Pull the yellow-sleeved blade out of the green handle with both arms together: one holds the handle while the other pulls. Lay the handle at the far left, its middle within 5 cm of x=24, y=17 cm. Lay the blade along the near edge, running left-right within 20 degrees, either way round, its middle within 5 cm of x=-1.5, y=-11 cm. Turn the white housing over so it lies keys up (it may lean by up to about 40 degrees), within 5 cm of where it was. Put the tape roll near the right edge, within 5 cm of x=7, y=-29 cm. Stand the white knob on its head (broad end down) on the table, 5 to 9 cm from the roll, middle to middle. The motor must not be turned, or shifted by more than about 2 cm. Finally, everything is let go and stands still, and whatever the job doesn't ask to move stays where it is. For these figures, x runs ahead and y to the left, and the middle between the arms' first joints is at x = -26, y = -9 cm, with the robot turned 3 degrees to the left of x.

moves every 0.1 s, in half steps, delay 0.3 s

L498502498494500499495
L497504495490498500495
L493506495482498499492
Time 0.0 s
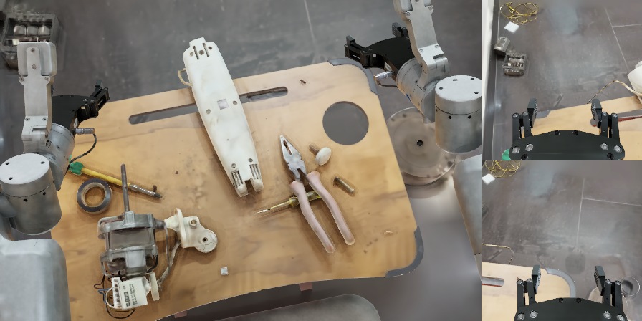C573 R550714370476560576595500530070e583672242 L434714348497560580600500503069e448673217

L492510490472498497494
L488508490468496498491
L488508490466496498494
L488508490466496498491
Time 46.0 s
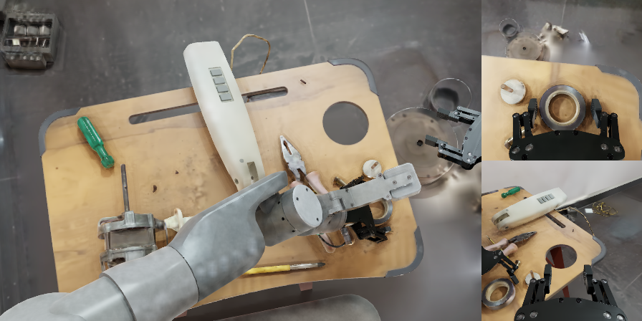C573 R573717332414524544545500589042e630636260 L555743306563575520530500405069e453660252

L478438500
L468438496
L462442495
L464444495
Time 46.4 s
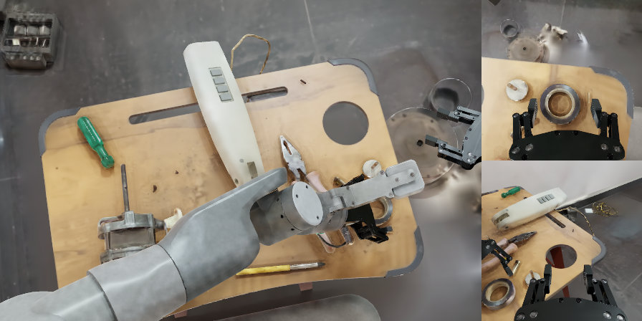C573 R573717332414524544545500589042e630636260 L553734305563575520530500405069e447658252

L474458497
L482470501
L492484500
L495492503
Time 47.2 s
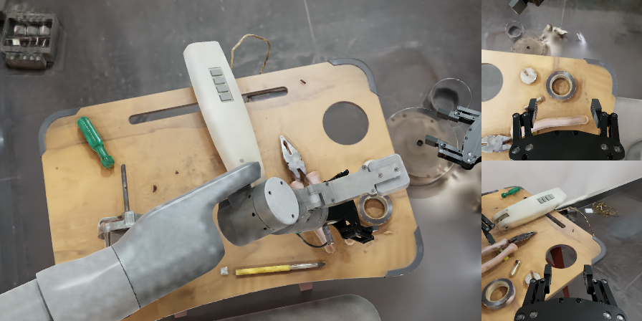C573 R573717332414524544545500589042e630636260 L545722303563575520530500405069e437656251

hold
hold
hold
hold
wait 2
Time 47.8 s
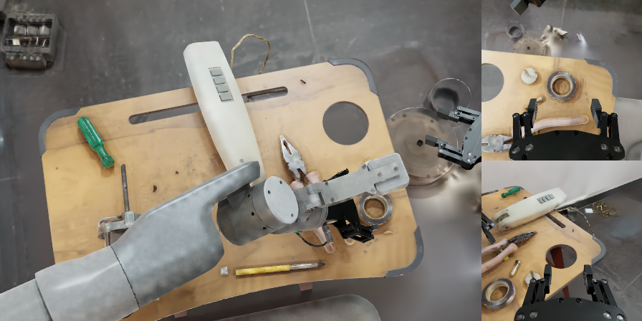C573 R573717332414524544545500589042e630636260 L545722303563575520531500405069e437656251

hold
hold
hold
hold
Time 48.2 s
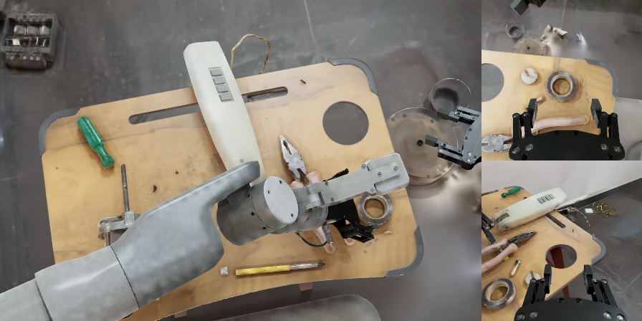C573 R573717332414524544545500589042e630636260 L545722303563575520531500405069e437656251

hold
hold
hold
hold
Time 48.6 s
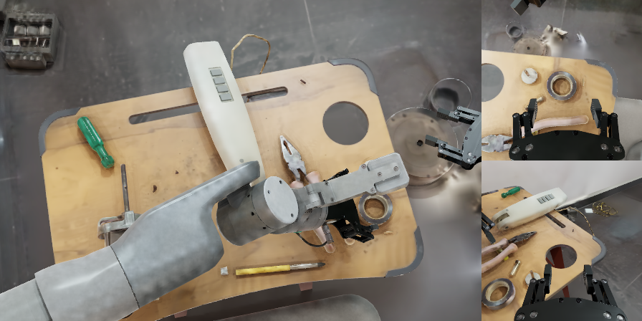C573 R573717332414524544545500589042e630636260 L545722303563575520531500405069e437656251

done
